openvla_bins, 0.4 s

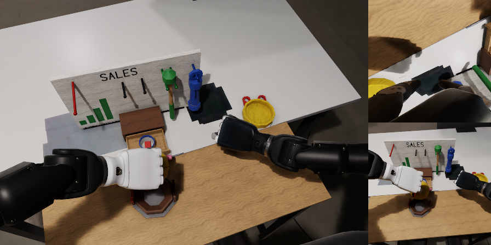R 111 36 853, -21 10 97, -96 -19 -19, 23, tips -31 86 170, -32 133 176, -32 98 117, -52 101 114, -69 103 109. L -85 126 673, -4 21 98, 100 -3 5, 7, tips -7 95 171, -7 128 182, 6 98 122, 25 101 123, 44 103 122. Camera 862, 0 -50 -87

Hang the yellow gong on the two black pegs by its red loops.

154 115 140 109 151 176 78 128 128 128 128 128 128 128 128 128 128 128 128 128 128 128 131 99 117 98 108 85 0 128 128 128 128 128 128 128 128 128 128 128 128 128 128 128
